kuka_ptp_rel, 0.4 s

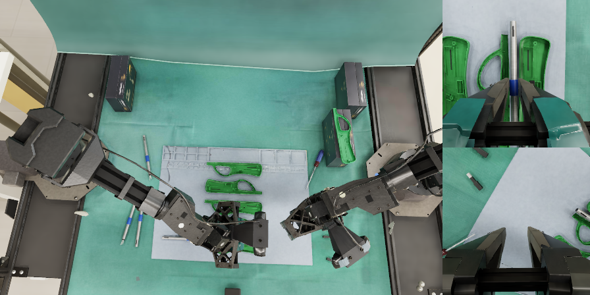R joints 23 0 32 0 57 -101, -125 -169 86, 0 2 -100, -56 83 2, 24. L joints -24 26 10 23 32 -41, -172 -17 36, 3 -45 -89, -100 -1 -3, 9. Camera -236 27 890, 33 2 -94, 5 -100 0

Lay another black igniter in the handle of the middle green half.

R: PTP_REL {A1 2.64, A2 -6.27, A3 8.53, A4 -0.33, A5 -2.49, A6 -22.44}
R: GRIP(24.4)
L: PTP_REL {A1 0.00, A2 -0.14, A3 0.30, A4 0.08, A5 -0.55, A6 -0.38}
L: GRIP(0.0)
